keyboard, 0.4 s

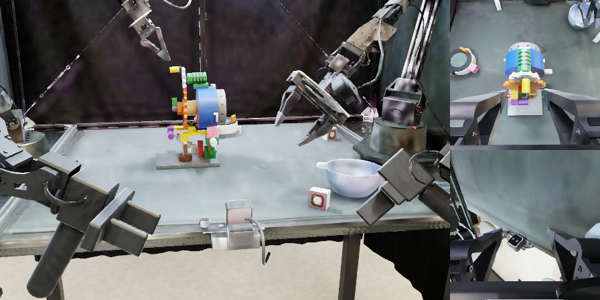R 144 234 893, -62 73 -28, 75 66 6, 60. L -144 99 1076, 59 80 8, 13 0 -99, 44. Camera 369, 0 30 95, 100 0 0

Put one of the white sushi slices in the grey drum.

R> d13 f9 s30 k1 e10 l11
